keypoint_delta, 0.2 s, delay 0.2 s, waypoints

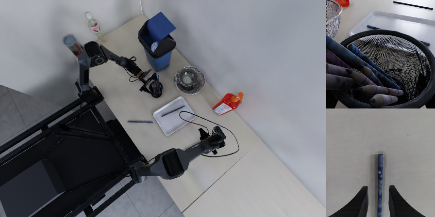R 259 853 17, 3 100 1, 47 -1 -88, 25. L -56 844 372, 72 41 -56, -61 0 -79, 86. Camera 911, 0 97 26, 100 0 0

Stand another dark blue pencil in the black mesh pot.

R499507497491499500494499492 L500500500510500512490500487
